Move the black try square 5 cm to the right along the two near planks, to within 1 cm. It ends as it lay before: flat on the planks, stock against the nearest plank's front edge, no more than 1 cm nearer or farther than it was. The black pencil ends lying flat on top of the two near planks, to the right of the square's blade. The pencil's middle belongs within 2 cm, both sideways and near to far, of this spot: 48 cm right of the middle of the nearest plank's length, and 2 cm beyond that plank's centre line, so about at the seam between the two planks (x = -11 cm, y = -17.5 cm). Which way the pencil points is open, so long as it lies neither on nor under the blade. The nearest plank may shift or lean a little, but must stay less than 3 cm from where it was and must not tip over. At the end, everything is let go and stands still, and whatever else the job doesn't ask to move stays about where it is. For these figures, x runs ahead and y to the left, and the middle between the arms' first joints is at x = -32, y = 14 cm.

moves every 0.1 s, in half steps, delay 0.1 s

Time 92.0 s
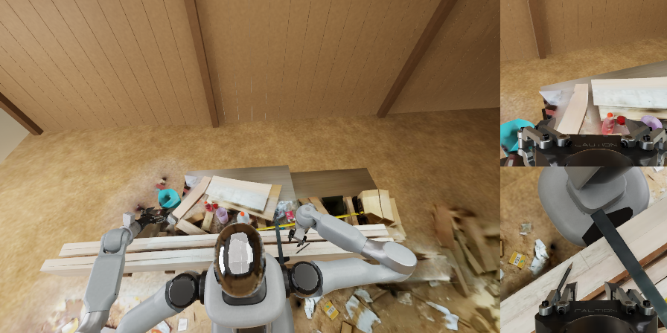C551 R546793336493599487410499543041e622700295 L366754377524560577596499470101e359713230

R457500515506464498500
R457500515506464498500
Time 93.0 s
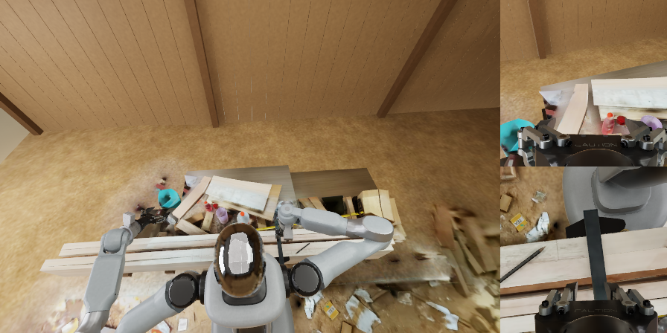C551 R532795340499600490400499504041e614695319 L366754377524560577596499470101e359713230

R492502507502488498500
R490502505502488498500
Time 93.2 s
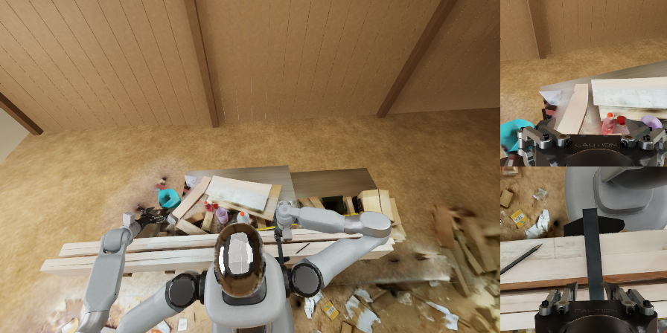C551 R532795341500600491400500499041e612693322 L366754377524560577596499470101e359713230

R488504507502490498500
R492504503500494500500e487480519
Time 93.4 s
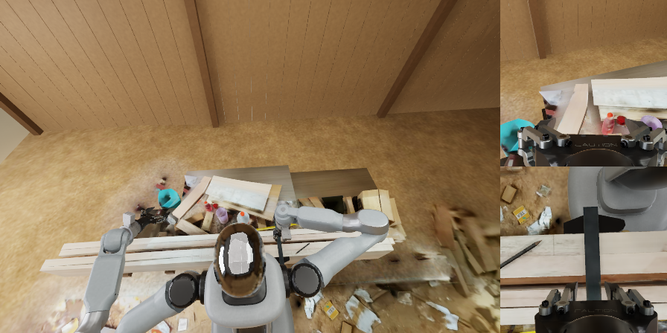C551 R531796342501600492400501496041e611692324 L366754377524560577596499470101e359713230

Re493480509
R502498504
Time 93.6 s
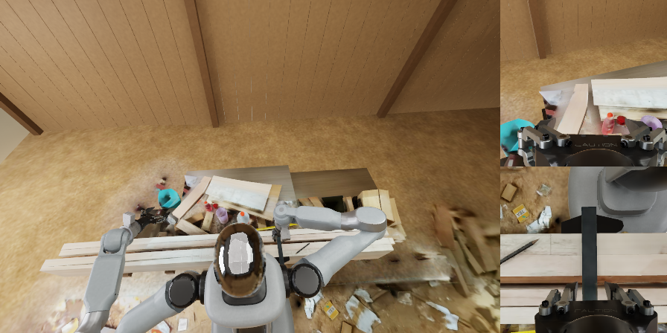C551 R530796341501600491400501495041e610691325 L366754377524560577596499470101e359713230

hold
hold
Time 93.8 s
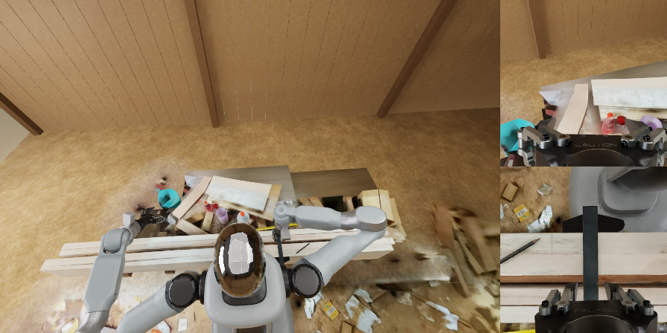C551 R530796341501600492400501494041e610690325 L366754377524560577596499470101e359713230

hold
R500506502
R500514502
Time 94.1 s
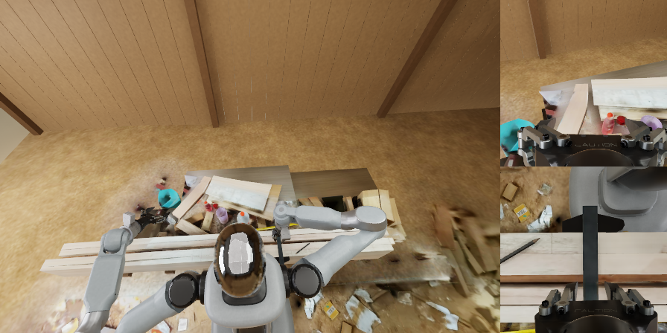C551 R530796342501600492400500495041e610691326 L366754377524560577596499470101e359713230

R502518500
R502516498
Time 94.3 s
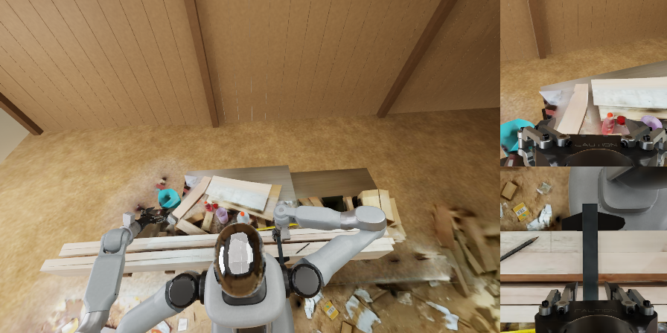C551 R530798342501600492400500494041e610691326 L366754377524560577596499470101e359713230

R500516498e491486511
R500516500e489484513
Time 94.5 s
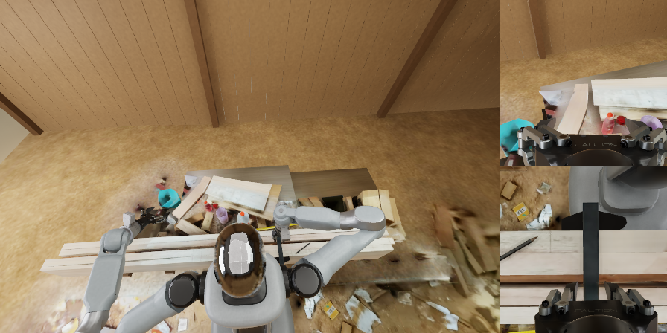C551 R530800341500600491400500495041e609690327 L366754377524560577596499470101e359713230

R504510504
R502504502
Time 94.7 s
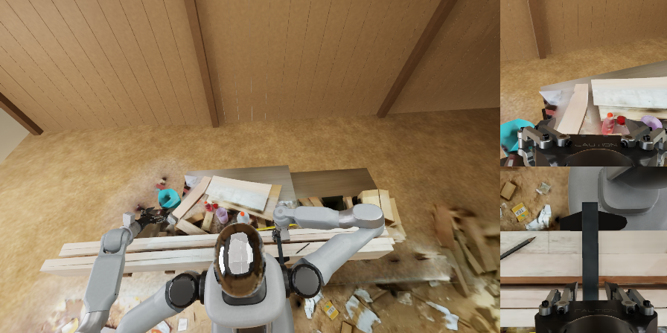C551 R530801342501600491400500495041e608689328 L366754377524560577596499470101e359713230

hold
hold
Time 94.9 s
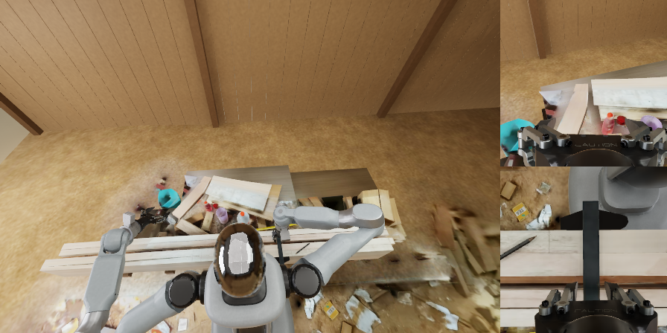C551 R530801342501600492400501495041e608689328 L366754377524560577596499470101e359713230

hold
R500500500502498500479
R500500500502498500479
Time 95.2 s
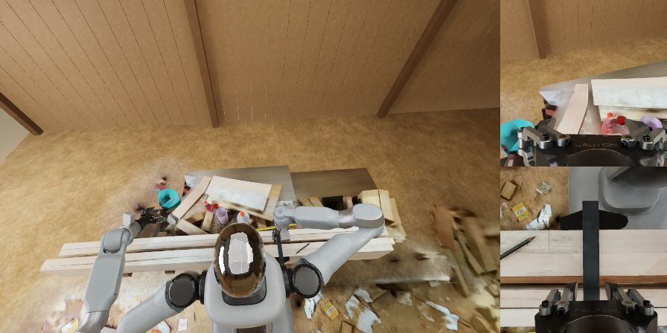C551 R531801342501600492400501494035e608689328 L366754377524560577596499470101e359713230

R500500498500500500485
hold
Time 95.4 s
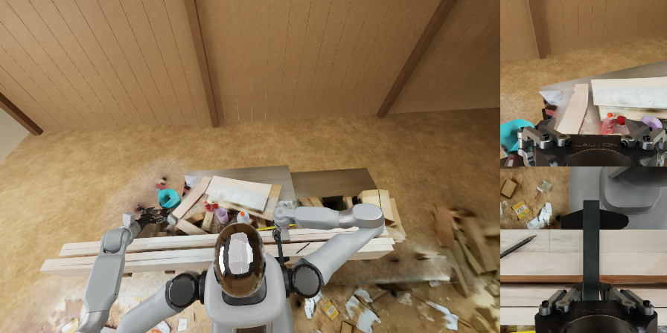C551 R530801342501600492400501494024e608689328 L366754377524560577596499470101e359713230

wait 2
R502500500500500500506
R504500500
R524500502
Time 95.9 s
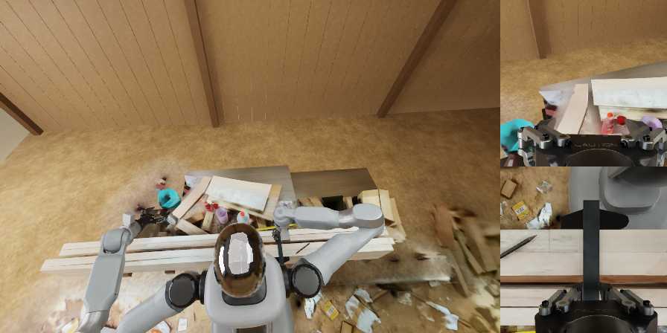C551 R531801342501600492400501494024e609690327 L366754377524560577596499470101e359713230

R538500503
R538500503
